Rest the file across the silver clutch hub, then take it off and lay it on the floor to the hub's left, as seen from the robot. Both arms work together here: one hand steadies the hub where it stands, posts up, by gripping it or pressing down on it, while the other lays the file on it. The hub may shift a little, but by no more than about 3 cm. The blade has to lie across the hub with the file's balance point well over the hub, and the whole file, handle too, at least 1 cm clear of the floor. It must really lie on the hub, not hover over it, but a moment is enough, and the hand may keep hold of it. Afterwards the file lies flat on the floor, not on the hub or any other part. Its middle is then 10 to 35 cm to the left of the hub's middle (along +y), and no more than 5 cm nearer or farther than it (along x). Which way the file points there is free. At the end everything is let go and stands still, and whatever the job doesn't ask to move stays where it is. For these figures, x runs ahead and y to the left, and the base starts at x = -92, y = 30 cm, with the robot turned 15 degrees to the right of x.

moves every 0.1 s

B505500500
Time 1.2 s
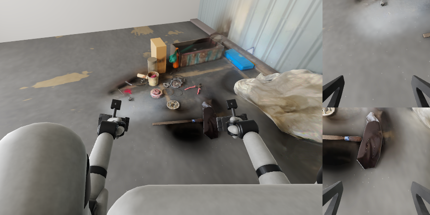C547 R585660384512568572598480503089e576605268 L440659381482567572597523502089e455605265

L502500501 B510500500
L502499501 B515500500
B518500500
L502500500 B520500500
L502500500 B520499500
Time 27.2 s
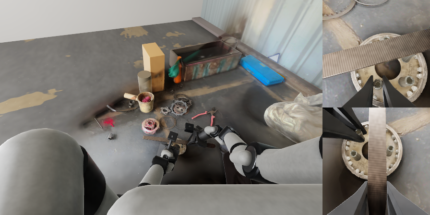C547 R535689367442581507514501599023e560592293 L515696364530567568592500460012e480608268

R500503500 L499500502500500500489
R500503500
R500504500
R500506500
R500508500
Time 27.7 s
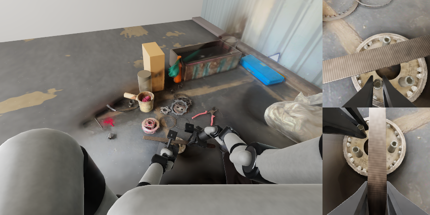C547 R535689367442581508514501599023e560592293 L514694365529567569592500461012e480608267

R500507500 L502500500
R500507500 L502502497
R500507500
R500506500
R501506499
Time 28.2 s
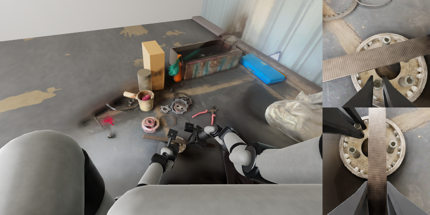C547 R534688368442581508514500599023e560591293 L514693365529567568592500460012e479609265

R501505498
R501504498
R501504497
R501504497
R501504497
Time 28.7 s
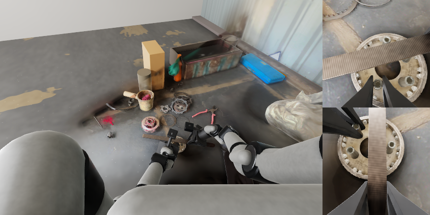C547 R534688368441581508514500599023e560591294 L514692365529567568592500460012e478609265

R501503497
R501504497
R501504497
R502503497
R502503498
R501502498
R500502499
R501502499
R501502499
R500502499
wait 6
R501498499 L500501501500500500519
R501494499 L500501501500500500519
R500485500 L501501499500500500516
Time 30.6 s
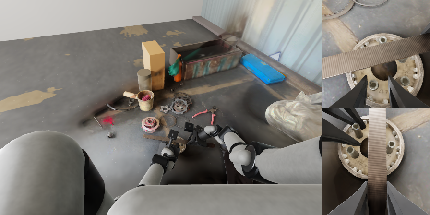C547 R535689367442581508514501599023e560591293 L515693364530566569592499460028e479609265

R498477501 L497499501
R498476503 L496494498
R498477506 L499488495
R497484507 L496481493
R497489505 L493479490
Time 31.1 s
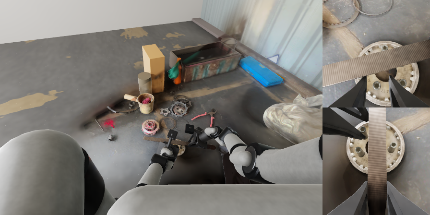C547 R535690366443582507514502599023e560592293 L514692364530566569592500460029e478609265

R497493504 L480482495
R498495503 L468488500
R498495503 L468494501
R497495503 L472496502
R497496503 L476498502
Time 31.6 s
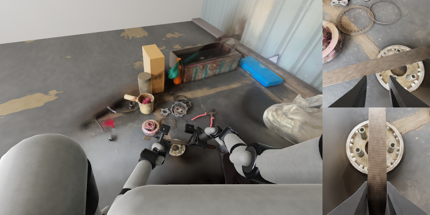C547 R535690366442581507515502599023e560592293 L504682365530566569591500460029e469610258

R498496503 L477498504
R498496503 L479501503
R499497502 L483502503
R499497502 L486503503
R499498501 L487503503
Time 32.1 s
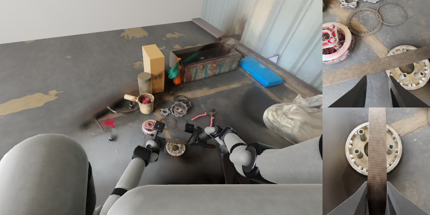C547 R535689367442581508514501599023e560592293 L498679366531566568591500459029e465610256

L487504503
L486504504
L486504503
L486503504
L488504504
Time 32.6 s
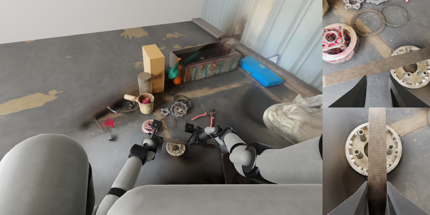C547 R535689367442581508514501599023e560592293 L495677366531566568591500459029e463610256

L491507503
L493507503
L493507503
L493507503
L493507503
L495506501
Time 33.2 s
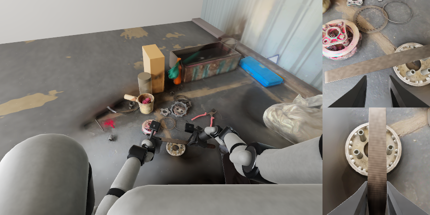C547 R535689367442581508514501599023e560592293 L494679366530567568592499460029e463610256

L498501502
L498499503
L499499502
hold
B499505500
B498509500
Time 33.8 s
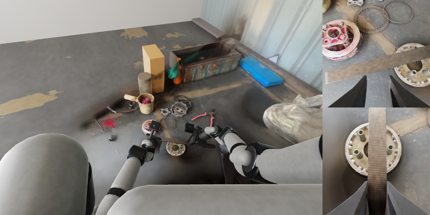C547 R535689367442581508514501599023e560592293 L494679366530567568592500460029e463610256

B496514500
B495517500
B493518500
B493518500
B493518500
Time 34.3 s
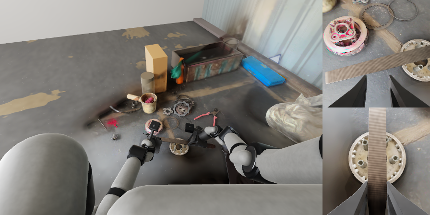C547 R535689367442581508514501599023e560592293 L493679366530567568592500460029e463610256

B493517500
B493517500
B493517500
B493517500
B493518500
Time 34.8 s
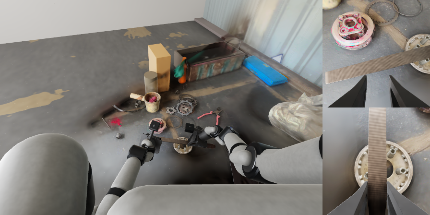C547 R535689367442581508514501599023e560592293 L493679366530567568592500460029e463610256

B493518500
B493518500
B493518500
B493517500
B493517500
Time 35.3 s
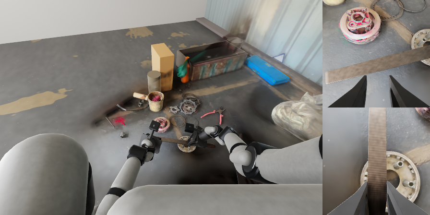C547 R535689367442581508514501599023e560592293 L493679366530567568592500460029e463610256

B492517500
B492518500
B493518500
B493518500
B493518500
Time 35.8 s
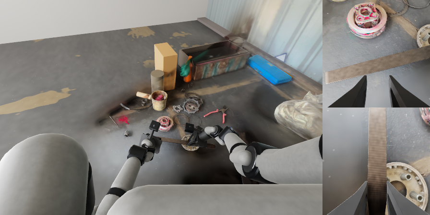C547 R535689367442581508514501599023e560592293 L493679366530567568592500460029e463610256

B493517500
B493517500
B493517500
B493517500
B493518500
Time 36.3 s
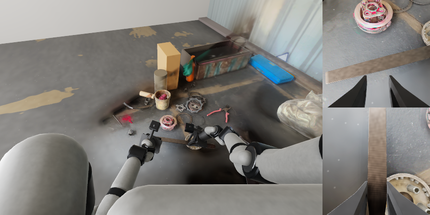C547 R535689367442581508514501599023e560592293 L493679366530567568592500460029e463610256

B493518500
B493518500
B493518500
B493518500
B493517500
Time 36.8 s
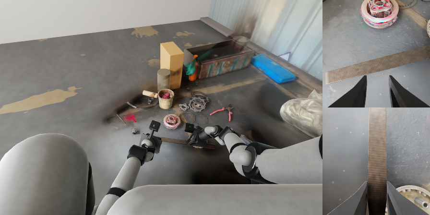C547 R535689367442581508514501599023e560592293 L493679366530567568592500460029e463610256

B493517500
B492517500
B493517500
B493518500
B493518500
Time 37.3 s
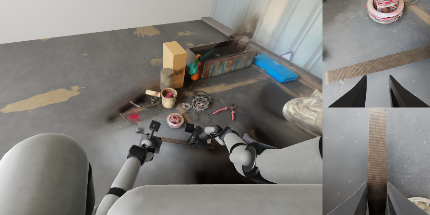C547 R535689367442581508514501599023e560592293 L493679366530567568592500460029e463610256

B493518500
B492518500
B493517500
B493517500
B493517500
